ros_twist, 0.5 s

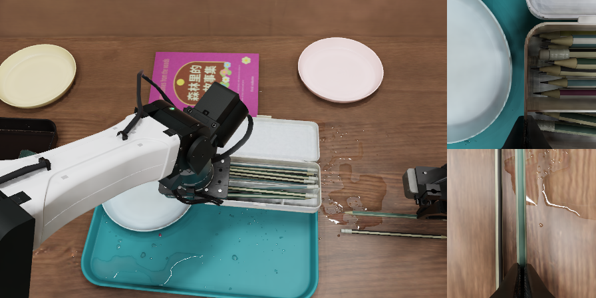R 288 -319 48, 3 40 -92, 100 -5 1, 5. L 312 61 91, 23 1 -97, -6 -100 -2, 2. Camera 1 -14 729, 52 5 -85, 4 -100 -4

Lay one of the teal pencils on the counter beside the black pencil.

right_twist: {linear: {x: -0.001, y: 0.001, z: -0.028}, angular: {x: 0.00, y: 0.00, z: -0.01}}
right_gripper: {position: 0.002}
left_twist: {linear: {x: 0.000, y: 0.000, z: 0.000}, angular: {x: 0.00, y: 0.00, z: 0.00}}
left_gripper: {position: 0.000}
